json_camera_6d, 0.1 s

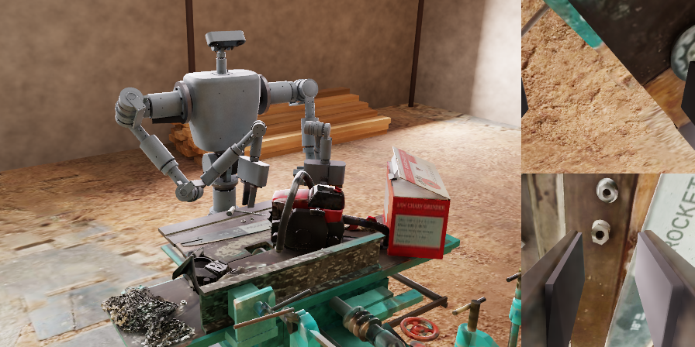R -49 118 2045, -14 96 23, 62 26 -74, 28. L 245 115 2058, -1 91 42, -99 -6 11, 88. Camera 891, 0 -94 -34
{"right": {"position": [-0.049, 0.118, 2.045], "rotation": [0.772, -0.040, 0.634, 0.621, 0.262, -0.739], "gripper": 0.028}, "left": {"position": [0.245, 0.115, 2.058], "rotation": [-0.123, 0.417, -0.901, -0.992, -0.061, 0.107], "gripper": 0.088}}

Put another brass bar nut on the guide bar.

{"right": {"position": [-0.055, 0.111, 2.037], "rotation": [0.773, -0.041, 0.633, 0.620, 0.262, -0.740], "gripper": 0.028}, "left": {"position": [0.241, 0.115, 2.058], "rotation": [-0.125, 0.418, -0.900, -0.992, -0.061, 0.109], "gripper": 0.088}}
